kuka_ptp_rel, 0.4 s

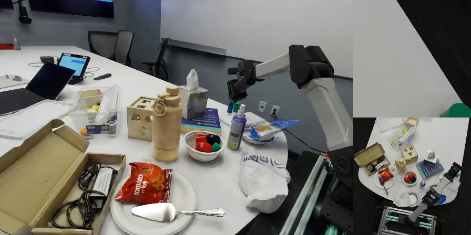R joints -31 140 112 -12 2 -3, 530 -333 80, 64 -43 -64, -51 -86 6, 25. Camera 74 569 429, 62 -65 -44, -70 -71 7

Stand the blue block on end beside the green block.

PTP_REL {A1 0.03, A2 -0.12, A3 -0.14, A4 0.01, A5 -0.06, A6 0.10}
GRIP(13.7)
